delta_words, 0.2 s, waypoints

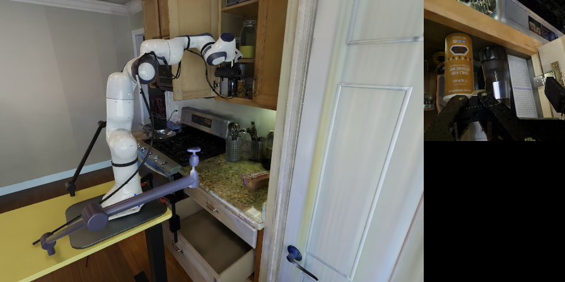R 103 95 1423, 8 65 75, -98 -10 19, 62. Camera 725, 0 34 94, 100 0 0

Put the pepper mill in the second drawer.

R right 28 up 27 away 41 tipaway 18 ccw 3 tipright 8 close 1
